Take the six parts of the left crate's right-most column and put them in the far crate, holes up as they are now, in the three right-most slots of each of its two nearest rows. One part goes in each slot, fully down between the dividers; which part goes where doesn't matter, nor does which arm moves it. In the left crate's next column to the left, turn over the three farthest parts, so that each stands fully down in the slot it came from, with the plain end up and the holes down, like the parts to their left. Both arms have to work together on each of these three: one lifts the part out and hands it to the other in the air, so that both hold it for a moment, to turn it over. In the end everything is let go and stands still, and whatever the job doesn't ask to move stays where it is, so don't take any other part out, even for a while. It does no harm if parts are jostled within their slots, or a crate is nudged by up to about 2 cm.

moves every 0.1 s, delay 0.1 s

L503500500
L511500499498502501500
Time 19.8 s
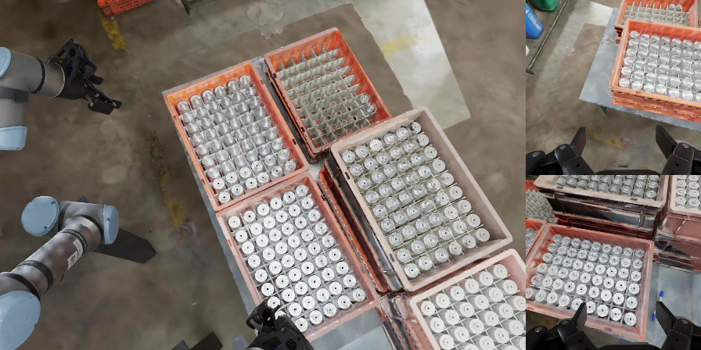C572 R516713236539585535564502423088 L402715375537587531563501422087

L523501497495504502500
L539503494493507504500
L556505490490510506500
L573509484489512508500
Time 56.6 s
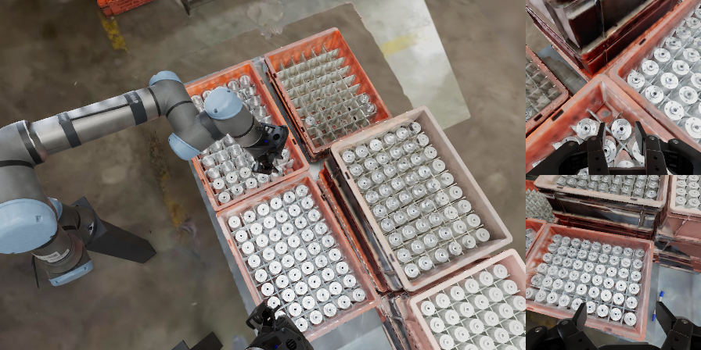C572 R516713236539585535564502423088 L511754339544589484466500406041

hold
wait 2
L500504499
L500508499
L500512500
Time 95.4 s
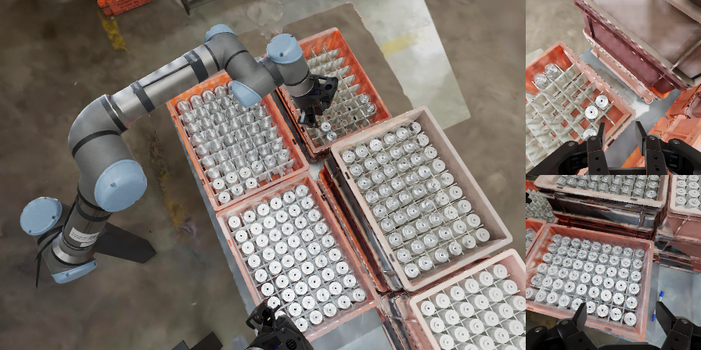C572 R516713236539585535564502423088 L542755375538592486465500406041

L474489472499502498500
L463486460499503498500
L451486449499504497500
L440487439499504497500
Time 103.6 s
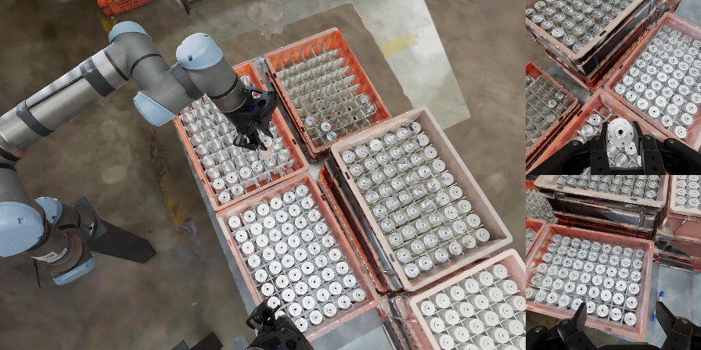C572 R516713236539585535564502423088 L503715340542588479456500410034

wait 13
L505502504
L517507515
L536517533
L556531553
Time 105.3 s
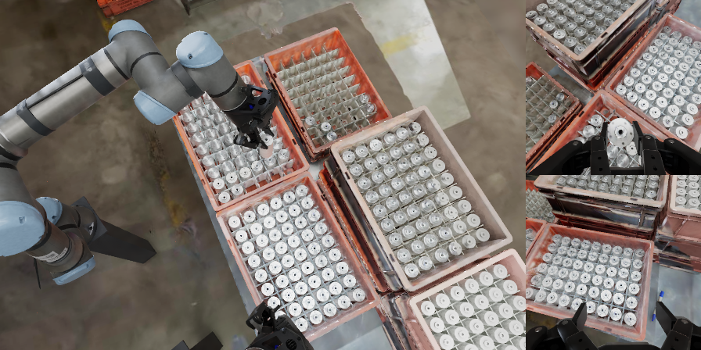C572 R516713236539585535564502423088 L504714341542588479456500410034

L574547573
L587564589
L571556573
L573570579500499500490
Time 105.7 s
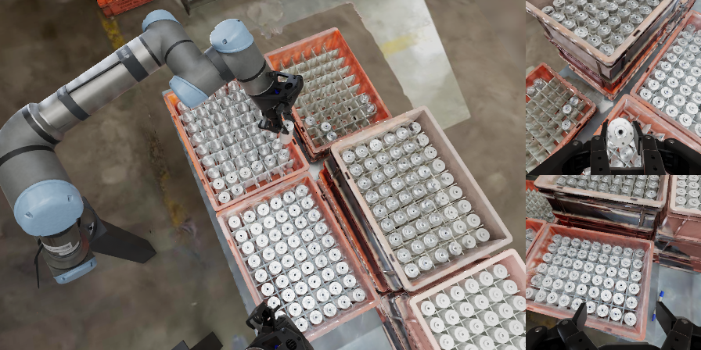C572 R516713236539585535564502423088 L520724357542588479456500410034

L573583583
L557569566
L557582571
L553589570
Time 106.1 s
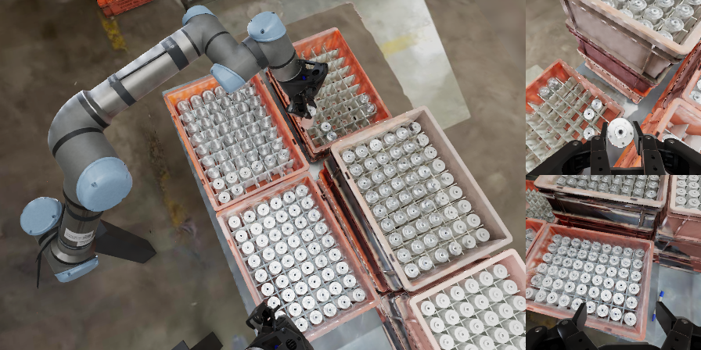C572 R516713236539585535564502423088 L536740375542588480456500410034

L549595569
L542591562500499500490
L531574548
L520552532
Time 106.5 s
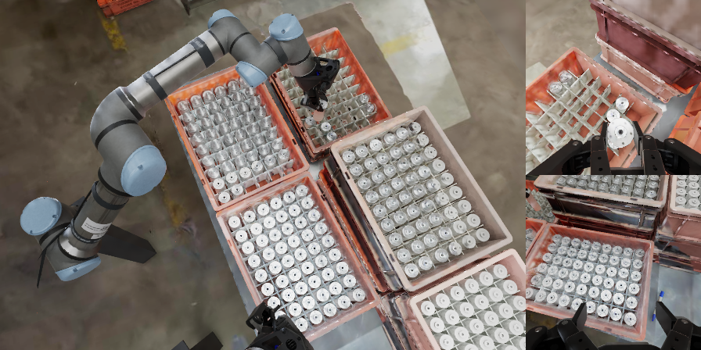C572 R516713236539585535564502423088 L548760391542588480457500410034

L511532519
L506518510
L503511505
L502507502
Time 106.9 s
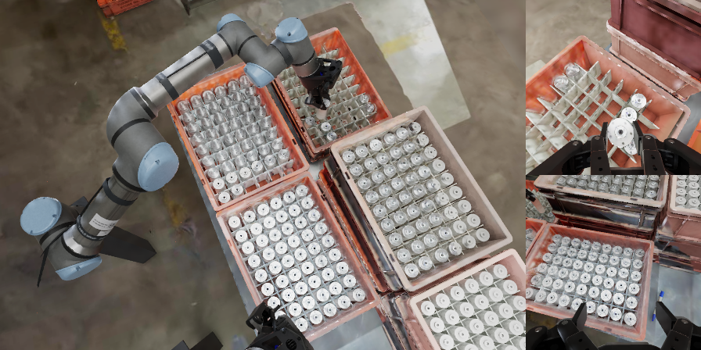C572 R516713236539585535564502423088 L551769397543588480457500410034

L501505501
L501504501
L500504501
L500503501
L500504501
L500503501
L500504500
L500504500
L500504500
L500504500
L500503500
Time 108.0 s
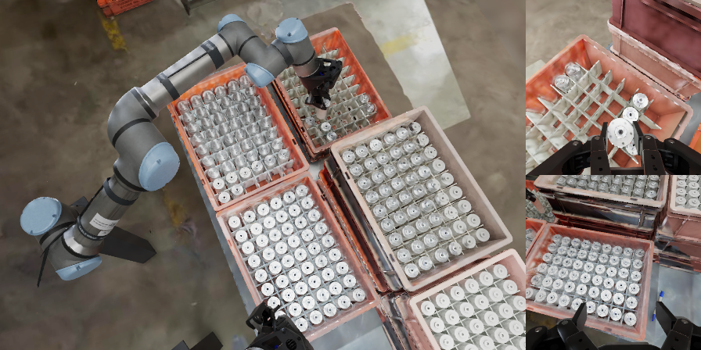C572 R516713236539585535564502423088 L552770397543588480457500410034

L500502500
L500502500
hold
hold
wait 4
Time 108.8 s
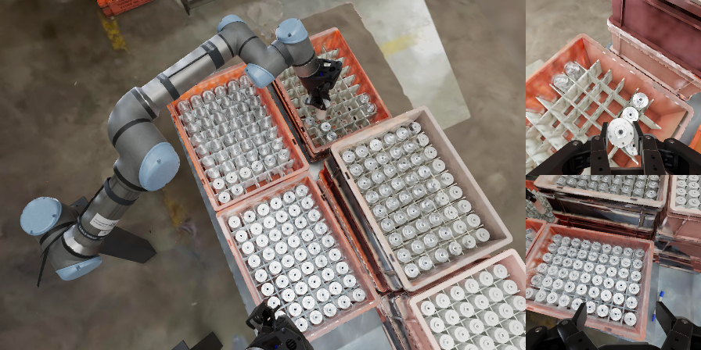C572 R516713236539585535564502423088 L552771397543588480457500410034

hold
L500503500
L499507500
L499508500
L499510500
L500510500
L500509500
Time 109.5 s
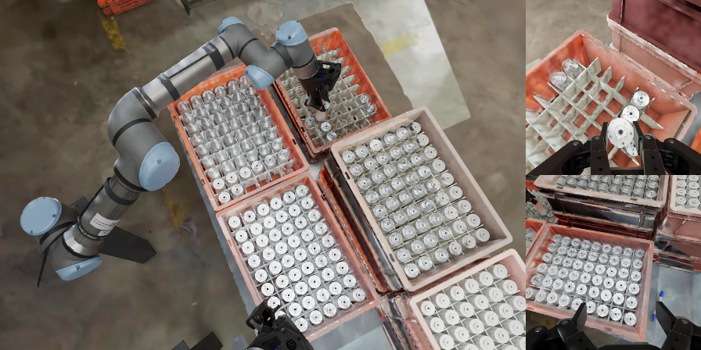C572 R516713236539585535564502423088 L552774397542588480457500410034

L500510500
L500511500
L500511500
L500511500
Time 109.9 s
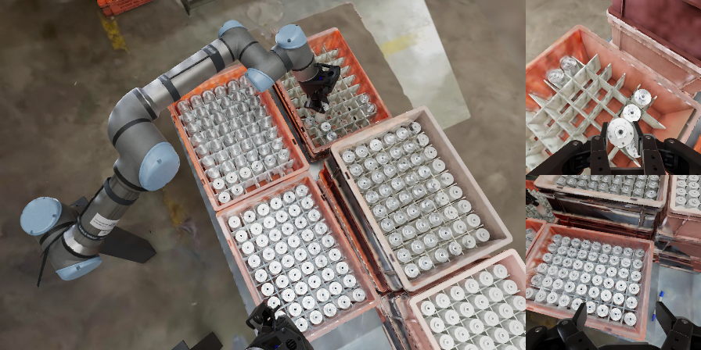C572 R516713236539585535564502423088 L552777397542588480457500410034

L500511500
L500512500
L500512500
L501513500
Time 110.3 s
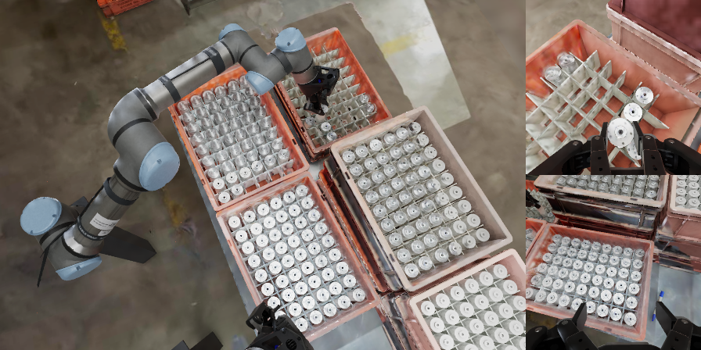C572 R516713236539585535564502423088 L552780397542588480457500410034

L501514500
L501514500
L500516500
L500514500
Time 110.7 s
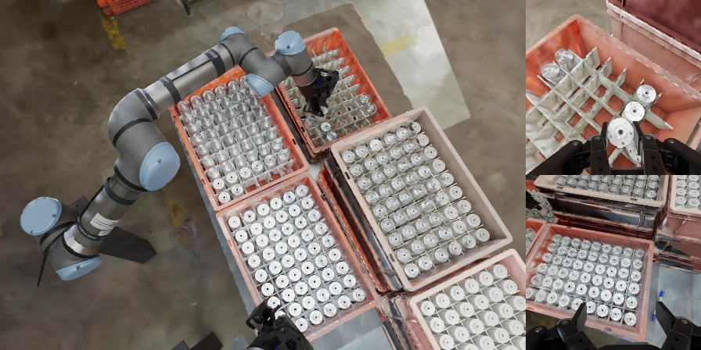C572 R516713236539585535564502423088 L552784398543588480457500410034

L500513499
L500512499
L500511499
L500510500
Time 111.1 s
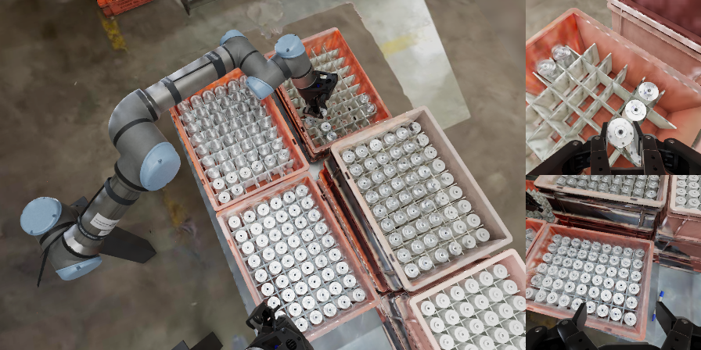C572 R516713236539585535564502423088 L552787398543588480457500410034

L500509500
L500508500
L500508500
L500507500
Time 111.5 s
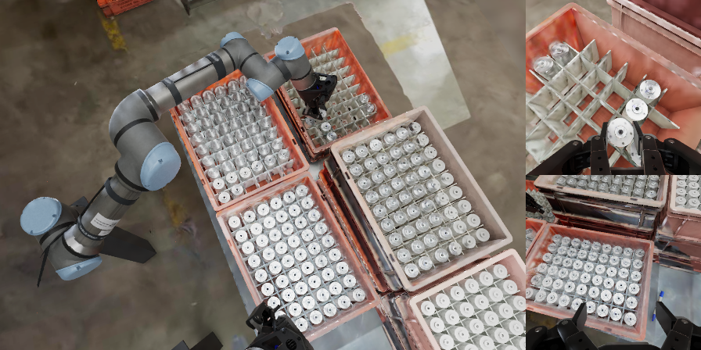C572 R516713236539585535564502423088 L552789398543588480457500410034

L500507500
L500506500
L500505500
L500504500
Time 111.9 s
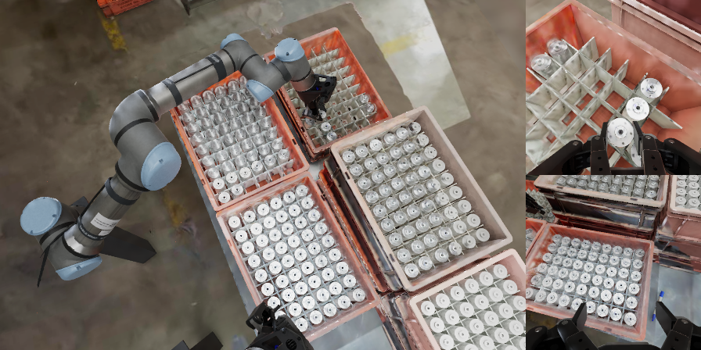C572 R516713236539585535564502423088 L552791398543588480457500410034

L500504500
L500504500
L500504500
L500504500
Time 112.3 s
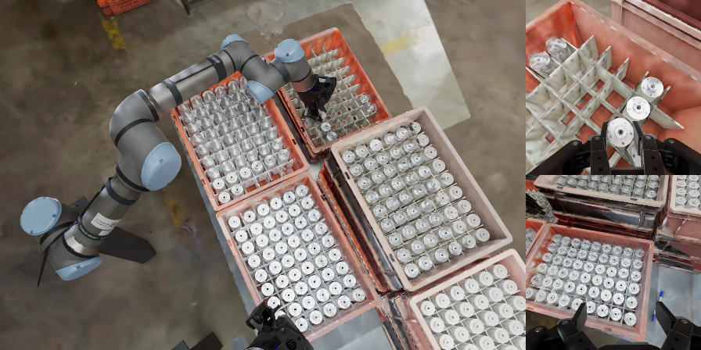C572 R516713236539585535564502423088 L552792398543588480457500410034

L500504500
L500504500
L500504499
L500504499
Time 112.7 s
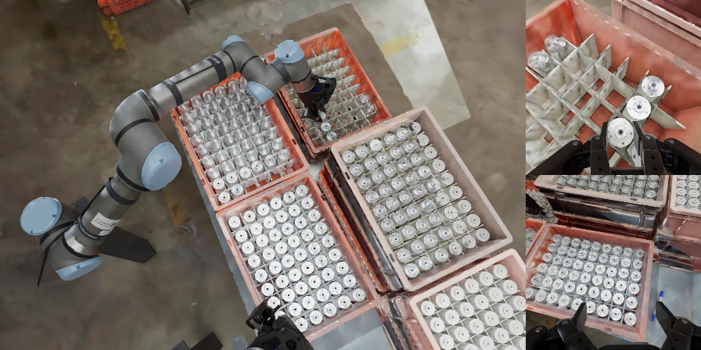C572 R516713236539585535564502423088 L552793398543588480457500410034

L500504500
L500503500
L501502500
hold
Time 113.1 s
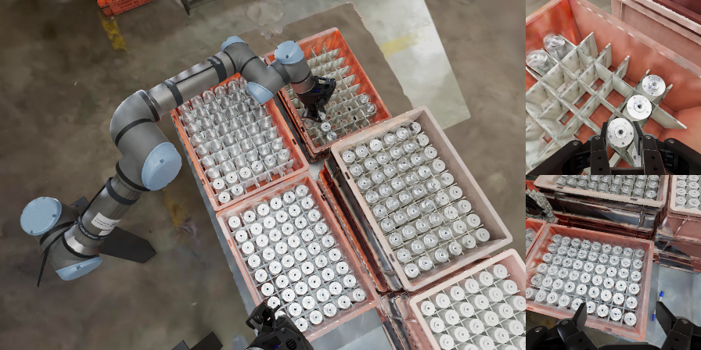C572 R516713236539585535564502423088 L552794398543588480457500410034

hold
hold
hold
hold
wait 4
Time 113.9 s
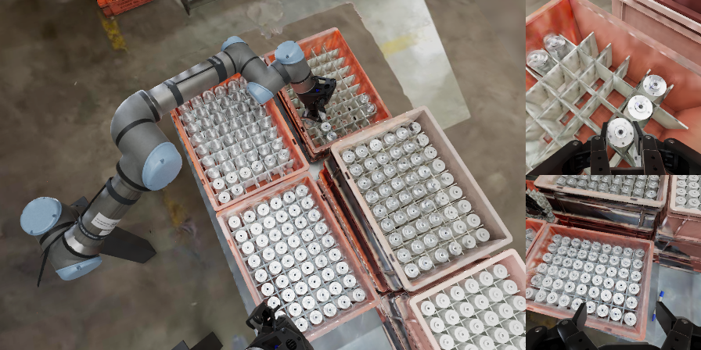C572 R516713236539585535564502423088 L552794398543588480457500410034

L499500499500500500514
L499500500500500500507
L499500500500500500507
L499499500500500500507
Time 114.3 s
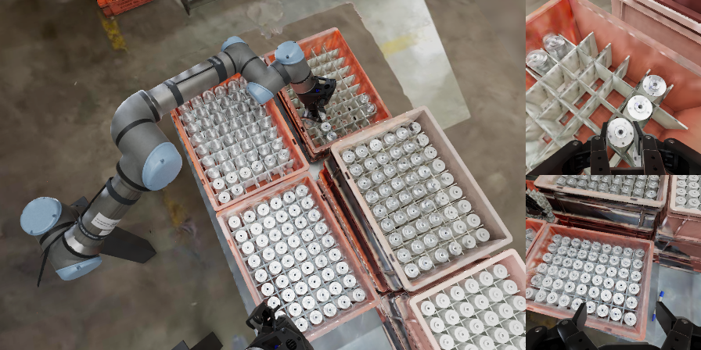C572 R516713236539585535564502423088 L552794398543588480457500410036

L500496500
L500493500
L500482500
L500471500
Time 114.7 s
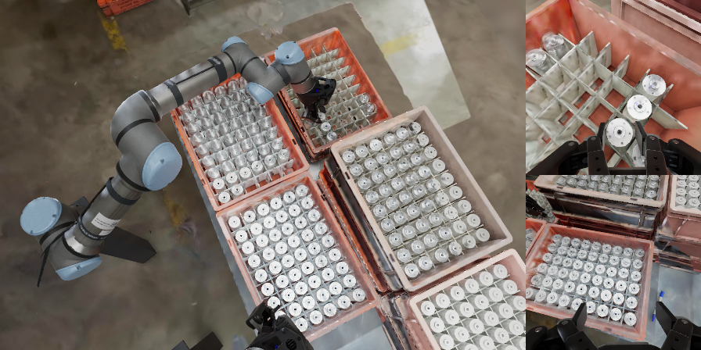C572 R516713236539585535564502423088 L552794397542588480457500410041

L498454499
L497439497
L489433489
L482430481
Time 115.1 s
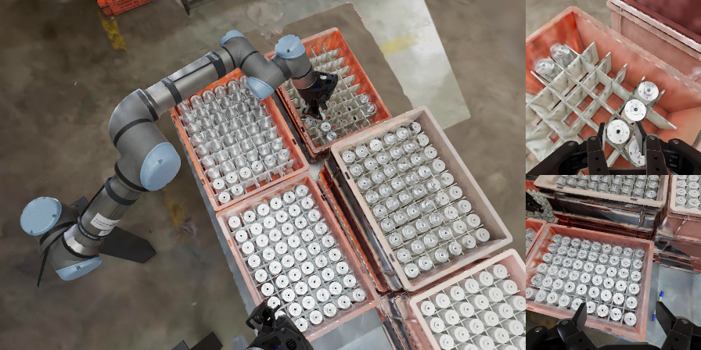C572 R516713236539585535564502423088 L551785397542588480457500410041

L474431474
L469433468
L466435465
L464436463
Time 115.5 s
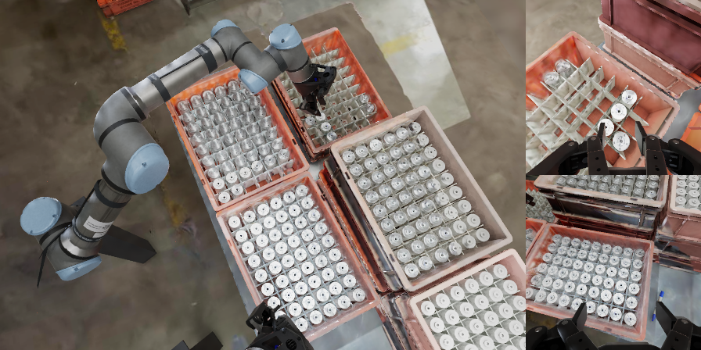C572 R516713236539585535564502423088 L546769392543588480457500410041

L472451472
L480467481
L488481489
L493490494
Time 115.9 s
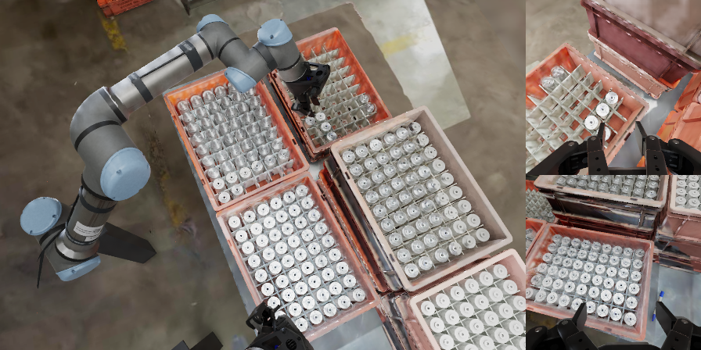C572 R516713236539585535564502423088 L540756385543588480457500410041

L496495497
L498497499
L499498499
L499498500
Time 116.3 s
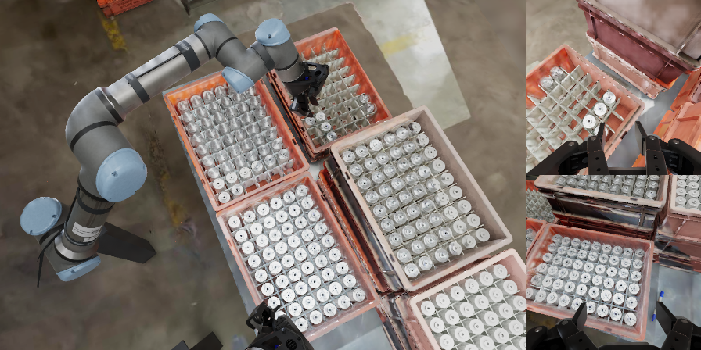C572 R516713236539585535564502423088 L539755384543588480457500410041

L499498500
L499498500
L499498500
L499498500
L499498500
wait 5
L498499496
L491496484500499502500
L479491466501499504500
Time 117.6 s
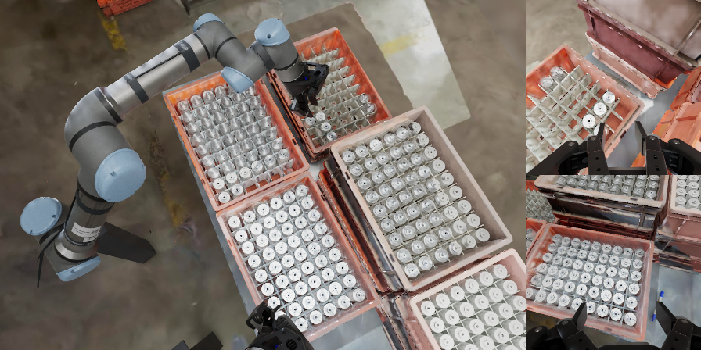C572 R516713236539585535564502423088 L538754383542588480457500410041

L464486445501498506500
L447484425502497507500
L429485408503496509500
L413489397503496509500
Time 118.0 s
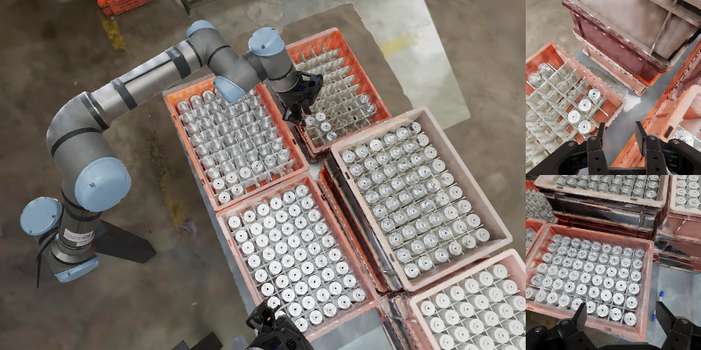C572 R516713236539585535564502423088 L531752372539590481459499409041

L429494418503497507500
L420500416503497507500
L413506417504497508500
L405512415504496508500
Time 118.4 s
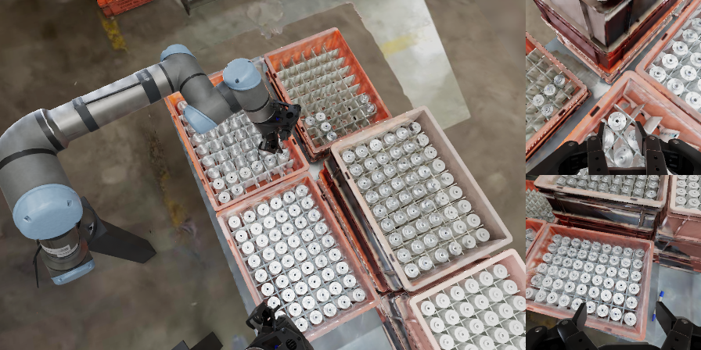C572 R516713236539585535564502423088 L512749350533593485461499408041

L424511434503497506500
L426514440503497505500
L435515450503498504500
L447513461502498504500
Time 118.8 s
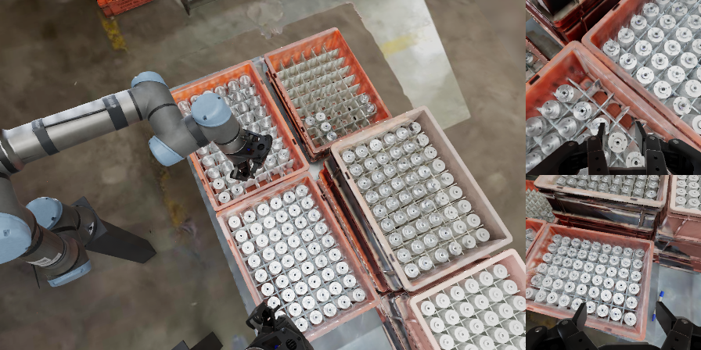C572 R516713236539585535564502423088 L492752332528595488464499407041

L463510473502499503500
L477507484
L488504491
L495502496
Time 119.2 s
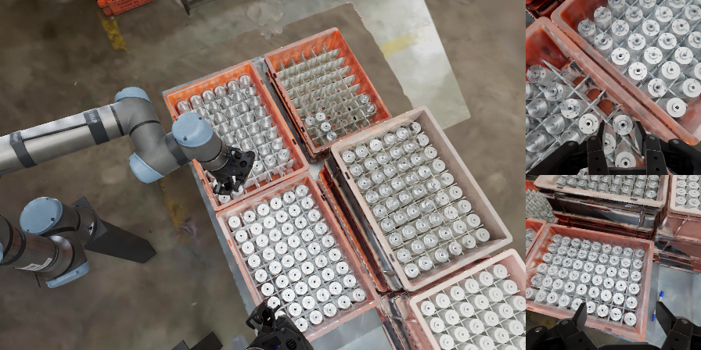C572 R516713236539585535564502423088 L482754325526596490465500406041

L498501498
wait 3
L500504500
L500508500
L500508500
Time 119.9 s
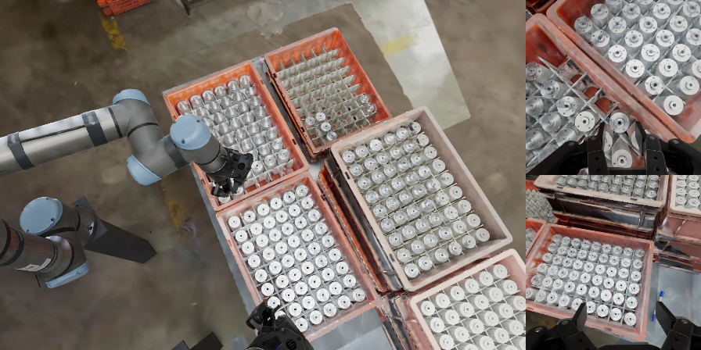C572 R516713236539585535564502423088 L481755324525596491465500406041

L500511500
L500513500
L500511500
L501512500
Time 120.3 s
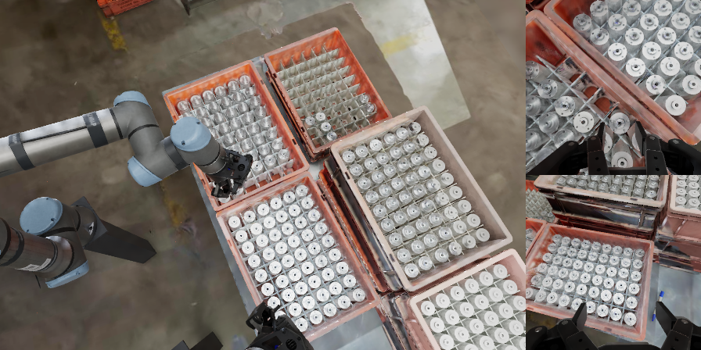C572 R516713236539585535564502423088 L481757324526596491465500406041

L501512499
L502513498
L501513498
L501512498
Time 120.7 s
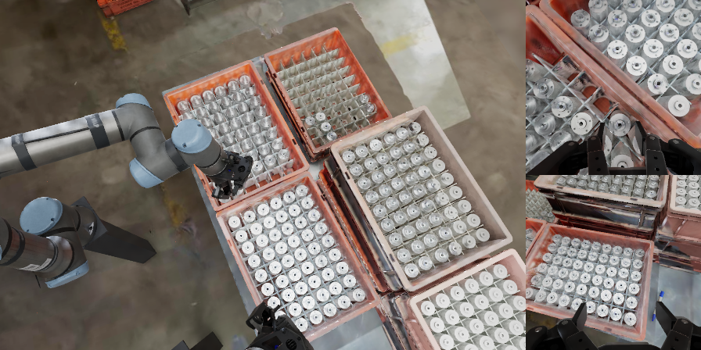C572 R516713236539585535564502423088 L481759324526596491465500406041

L501512499
L501511500
L501510500
L500510500
